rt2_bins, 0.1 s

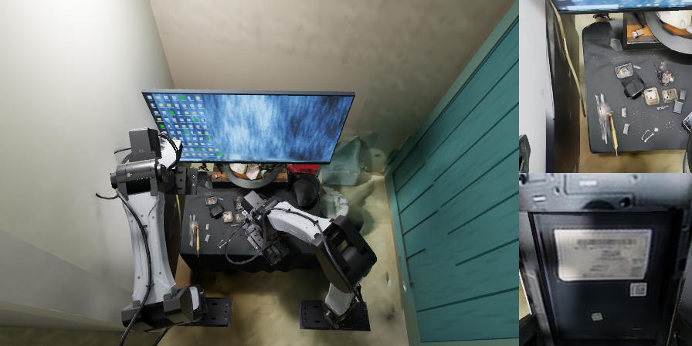R 217 -5 38, -1 -1 -100, 66 -75 0, 78. L 282 257 322, 49 0 -87, 0 -100 0, 98. Camera -97 37 982, 53 -1 -85, 2 -100 2

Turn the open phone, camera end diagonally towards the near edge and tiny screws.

0 126 125 128 128 128 112 83 128 128 128 128 128 128 0
